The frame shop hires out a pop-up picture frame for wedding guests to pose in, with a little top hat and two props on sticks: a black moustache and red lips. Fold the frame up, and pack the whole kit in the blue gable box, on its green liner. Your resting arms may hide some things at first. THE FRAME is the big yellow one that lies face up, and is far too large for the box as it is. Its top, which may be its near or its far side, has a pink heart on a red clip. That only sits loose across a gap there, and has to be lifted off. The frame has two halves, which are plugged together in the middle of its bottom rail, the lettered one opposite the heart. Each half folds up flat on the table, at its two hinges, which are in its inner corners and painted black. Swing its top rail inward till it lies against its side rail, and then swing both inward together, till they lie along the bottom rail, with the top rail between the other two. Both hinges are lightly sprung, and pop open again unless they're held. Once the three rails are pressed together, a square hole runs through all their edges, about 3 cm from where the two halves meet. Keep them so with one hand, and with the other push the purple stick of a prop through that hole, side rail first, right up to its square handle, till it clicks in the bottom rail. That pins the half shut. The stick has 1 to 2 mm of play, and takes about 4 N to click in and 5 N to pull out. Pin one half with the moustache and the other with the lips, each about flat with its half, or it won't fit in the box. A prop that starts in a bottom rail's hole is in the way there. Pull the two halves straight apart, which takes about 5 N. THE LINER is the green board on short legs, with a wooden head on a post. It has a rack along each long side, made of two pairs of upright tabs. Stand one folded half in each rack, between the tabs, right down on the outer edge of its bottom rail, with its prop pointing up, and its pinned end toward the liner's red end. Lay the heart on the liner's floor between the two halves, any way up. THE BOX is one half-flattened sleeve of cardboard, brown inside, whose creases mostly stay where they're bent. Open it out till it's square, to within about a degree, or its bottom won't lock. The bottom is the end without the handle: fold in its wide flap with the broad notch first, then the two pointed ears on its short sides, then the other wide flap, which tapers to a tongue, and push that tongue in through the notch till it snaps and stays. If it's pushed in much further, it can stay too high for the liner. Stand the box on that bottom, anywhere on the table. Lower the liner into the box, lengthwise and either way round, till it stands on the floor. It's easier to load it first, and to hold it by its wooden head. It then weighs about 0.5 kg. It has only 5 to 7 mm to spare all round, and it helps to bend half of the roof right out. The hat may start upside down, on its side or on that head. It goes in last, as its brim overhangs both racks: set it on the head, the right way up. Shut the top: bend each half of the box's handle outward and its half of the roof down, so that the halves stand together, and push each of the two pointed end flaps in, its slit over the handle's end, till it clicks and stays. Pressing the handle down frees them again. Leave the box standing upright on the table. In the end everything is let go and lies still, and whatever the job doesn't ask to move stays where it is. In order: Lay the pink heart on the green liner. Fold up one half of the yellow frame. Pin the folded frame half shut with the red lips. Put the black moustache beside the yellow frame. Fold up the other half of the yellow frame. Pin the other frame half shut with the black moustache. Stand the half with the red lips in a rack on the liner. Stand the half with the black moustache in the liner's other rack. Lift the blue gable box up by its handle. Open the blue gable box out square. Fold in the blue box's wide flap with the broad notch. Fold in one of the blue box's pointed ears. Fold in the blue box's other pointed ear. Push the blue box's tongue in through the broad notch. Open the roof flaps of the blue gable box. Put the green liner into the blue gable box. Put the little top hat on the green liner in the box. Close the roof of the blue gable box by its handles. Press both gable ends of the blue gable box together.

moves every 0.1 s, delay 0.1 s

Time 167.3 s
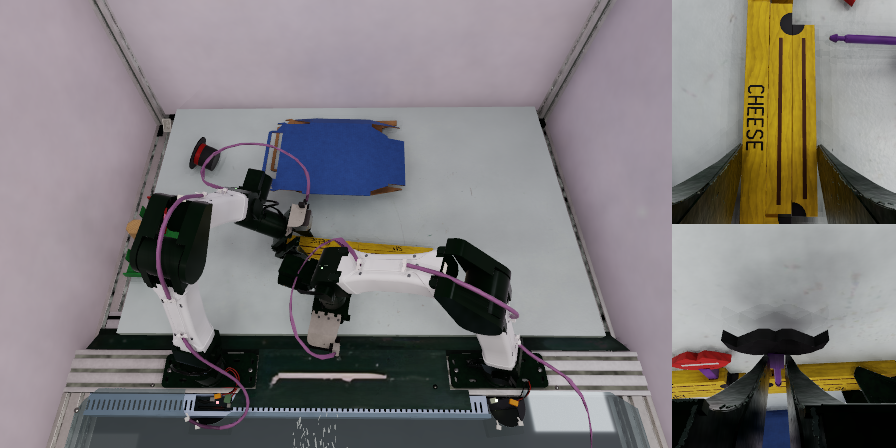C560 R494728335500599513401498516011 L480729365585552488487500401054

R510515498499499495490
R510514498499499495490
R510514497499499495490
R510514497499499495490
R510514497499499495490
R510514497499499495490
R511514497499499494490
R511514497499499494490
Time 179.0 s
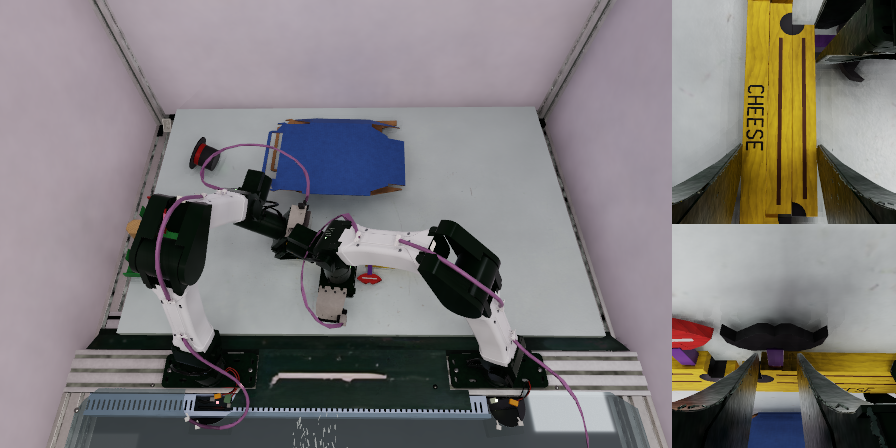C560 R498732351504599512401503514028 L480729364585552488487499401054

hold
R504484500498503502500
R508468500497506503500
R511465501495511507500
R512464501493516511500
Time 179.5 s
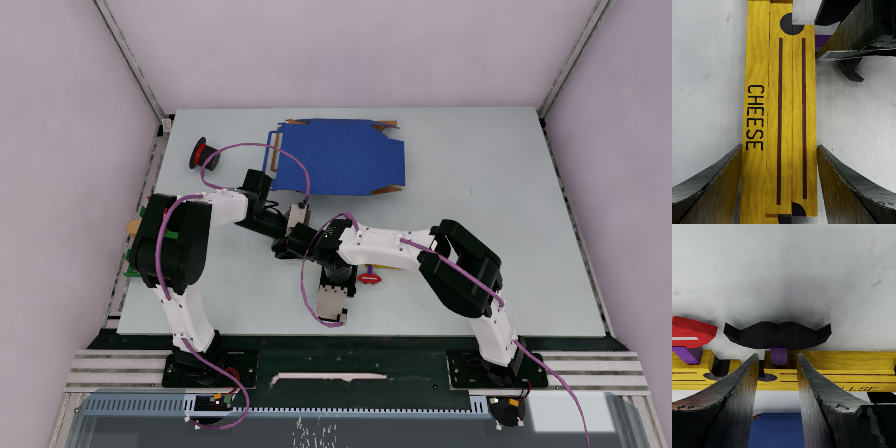C560 R499730351504599510402502517028 L480729364585552488487499401054

R513471502492519514500
R514481498489520515500
R516491493487520514500
R517496491486520514500
R514497491487520515500
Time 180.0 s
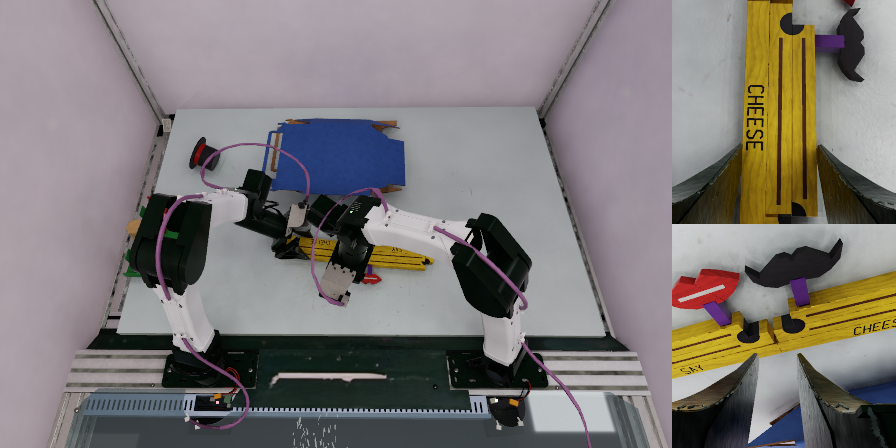C560 R507722354491600502410491542028 L480729364585552488487499401054

R511497493488520517500
R509496494488520518540
R508496495488520519540
R507496496488520519540
R506497496488519519517
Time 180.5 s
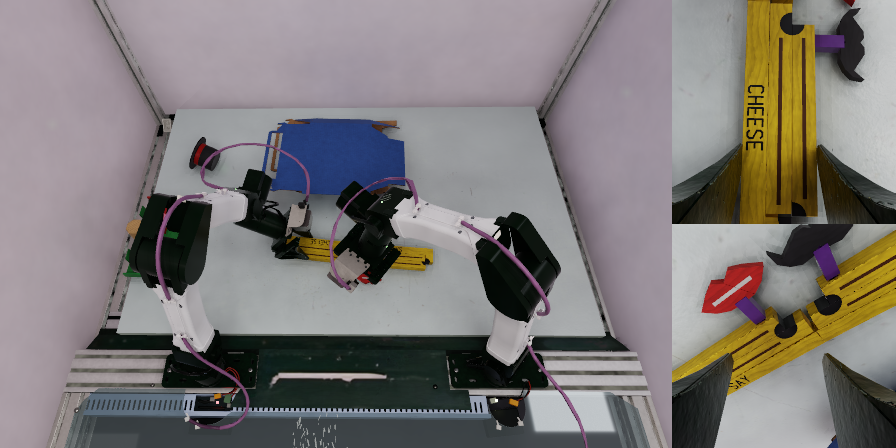C560 R515723354475597495427485566070 L480729364585552488487499401054

R505496496489519519512
R504496496489519519500
R504495496489519519500
R504495497489519520500
R504495498489519520500
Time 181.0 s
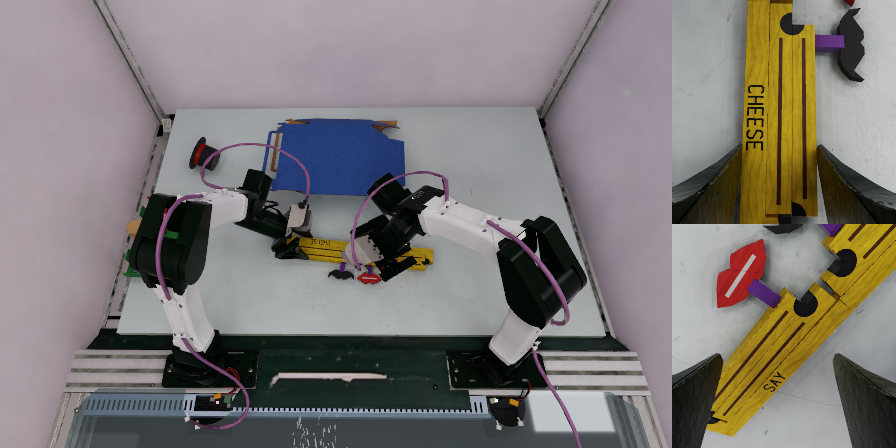C560 R521723355458591493450483585082 L480729364585552488487499401054

R505495498489519520500
R504493499490519520500
R503493499490518520500
R503492499490518521500
R503492500490518521500
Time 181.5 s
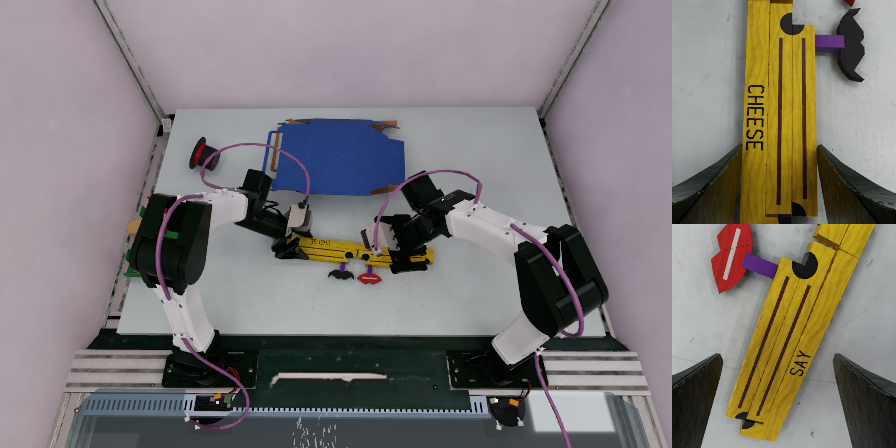C560 R529724356443582497478488597082 L480729364585552488487499401054

R502493499491517520500
R500492500493515518500
R498491500494512517500
R493491499496507514500
R494491499497506513500
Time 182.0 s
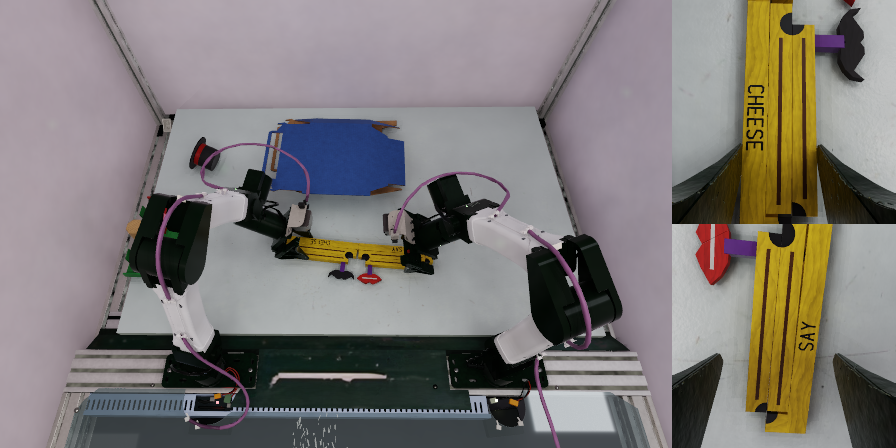C560 R534724356432573504502496600082 L480729364585552488487499401054

R495492499497506512500
R497492498497505512500
R497492499498504511500
R496492500498504511500
R495493498499502509500
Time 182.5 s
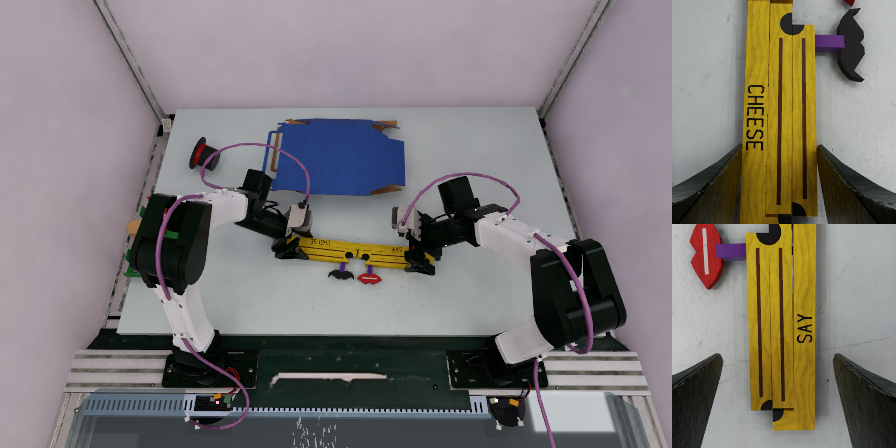C560 R536724357427568509513500599082 L480729364585552488487499401054

R494493498499501509500
R493493497500499507500
R492493498501498507500
R492494497501498506500
R493494497501498506500
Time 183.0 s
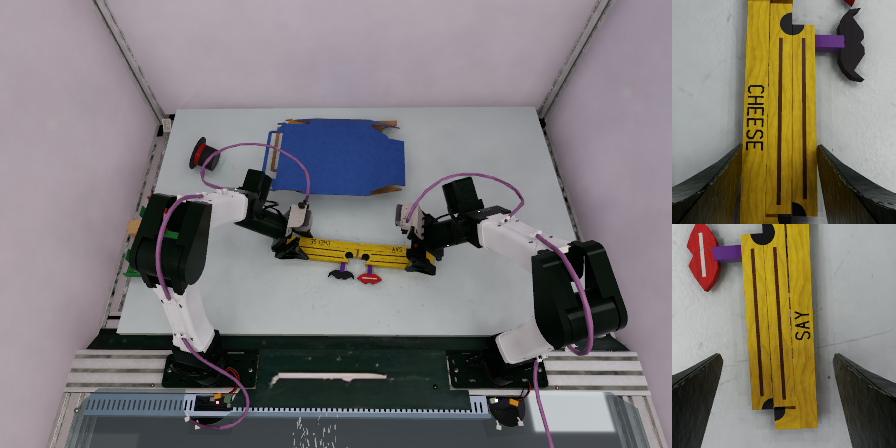C560 R535723357426567510514502599082 L480729364585552488487499401054

R493494497501498506500
R493494497501498506500
R493494497501498506500
R493494497501498505500
R493494497501497505500
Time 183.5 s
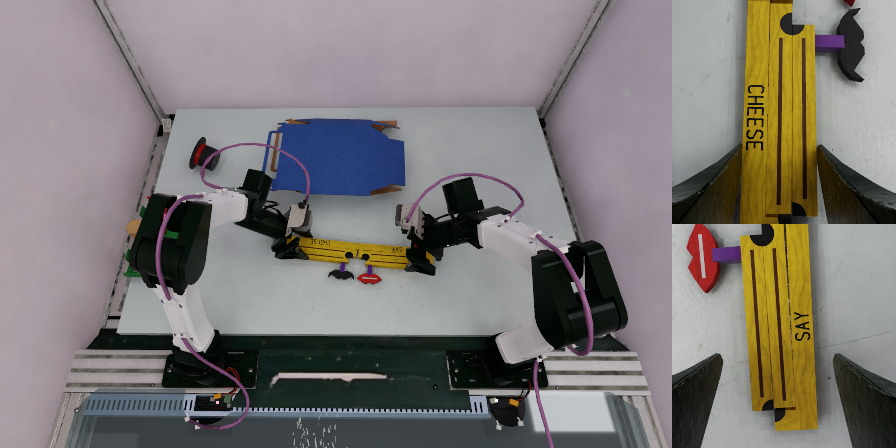C560 R535724357426567510515502599082 L480729364585552488487499401054

R493493497501497505500
R494493498501498505500
R494493498501498505500
R494494498501498505500
R494494498501497505500
R494494497501497505500
R494494497501497505500
R493493497501497505500
R494493497501497505500
R494493497501497505500
R494494497501497505500
R493494497501497505500
R493494497501497505500
R494494497501497505500
R494500499501496505500
R493505500501496505500
R492508500501495505500
R492508499501495505500
R493509498501495505500
R493508499501495505500
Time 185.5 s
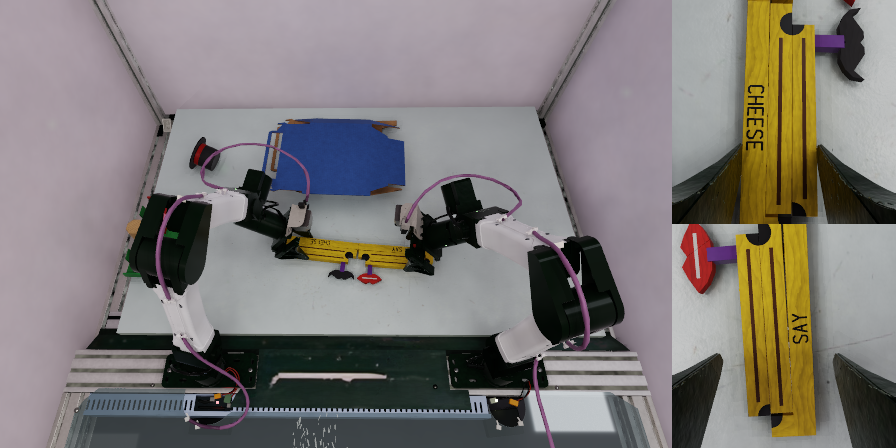C560 R535726358426566509514502599082 L480729364585552488487499401054

R493509499501494505500
R493508499501495505500
R493507498501495505500
R493506499501495505500
R493506498501495505500
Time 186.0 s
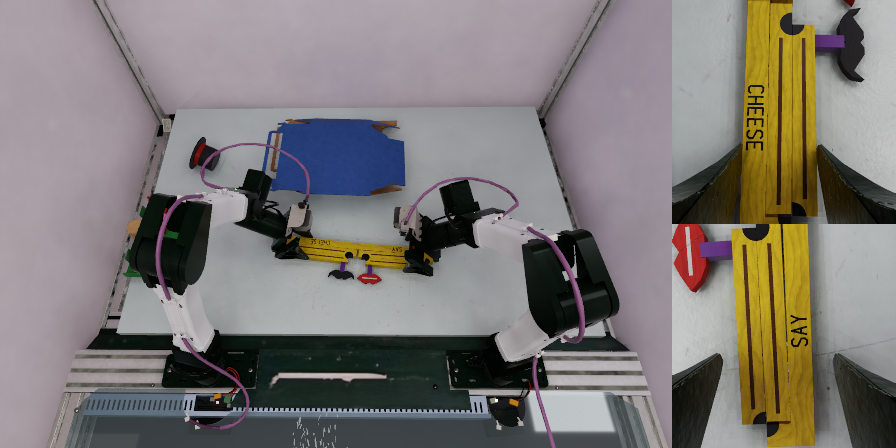C560 R535729358426566508513502599082 L480729364585552488487499401054

R494505497501495505500
R494502497501495505500
R494501497501495505500
R493501496500496505500
R493501496500496505500
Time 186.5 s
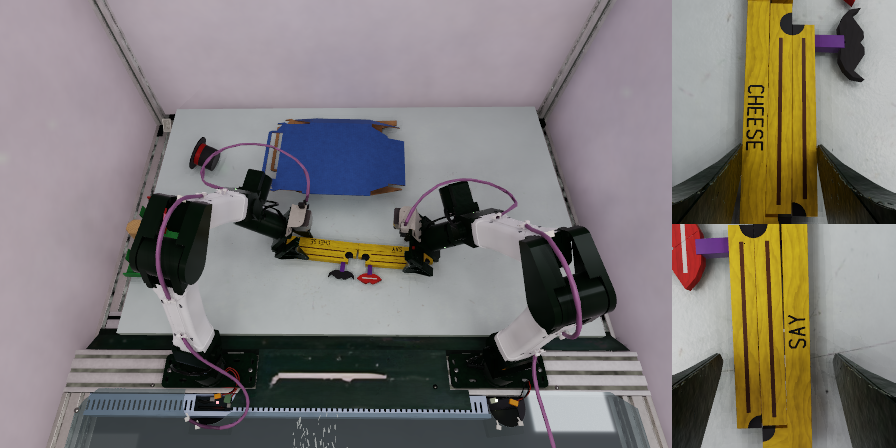C560 R535729359425566508512502599082 L480729364585552488487499401054

R493501496500496505500
R494501496500496505500
R494501496500496504500
R494501496500496504500
R494501496500496504500
R494501497500496504500
R494501497500496504500
R495500497500497504500
R495499498501497504500
R496499498501498504500
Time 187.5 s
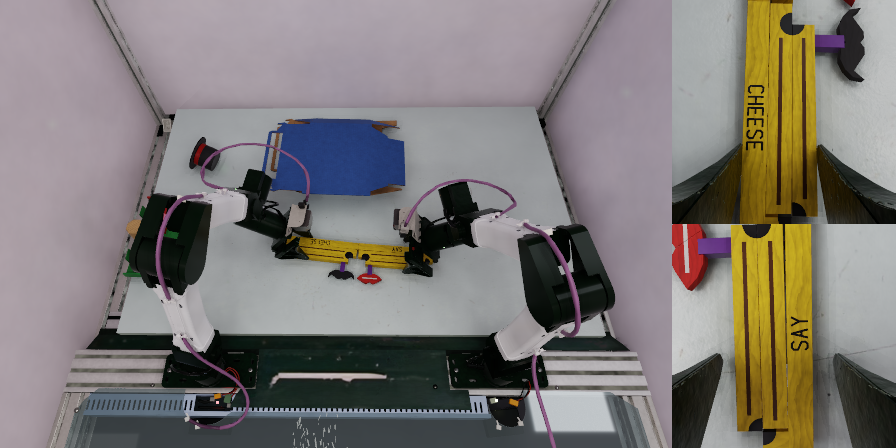C560 R534730358425565507511502599082 L480729364585552488487499401054

R495499498501498504500
R496499497500498503500
R495499497500497503500
R496499497500498503500
R496499497500498503500
R496499498500498503500
R496499497500498503500
R496499497500498503500
R496499498500498503460
